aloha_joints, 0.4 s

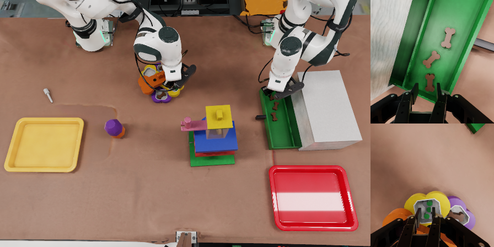R joints 11 29 45 -124 -33 141 26, 297 -60 60, -1 -1 -100, 80 -60 0, 26. L joints -34 -2 14 -159 20 153 -62, 340 419 57, -1 15 -99, 39 -91 -14, 40. Camera 874 25 1039, -35 -3 -93, -1 100 -2
[-0.591, -0.034, 0.240, -2.779, 0.357, 2.667, -1.076, 0.46, 0.191, 0.513, 0.784, -2.165, -0.577, 2.457, 0.461, 0.30]

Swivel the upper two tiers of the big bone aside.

[-0.591, -0.034, 0.240, -2.779, 0.357, 2.667, -1.076, 0.45, 0.224, 0.536, 0.745, -2.159, -0.604, 2.482, 0.479, 0.30]
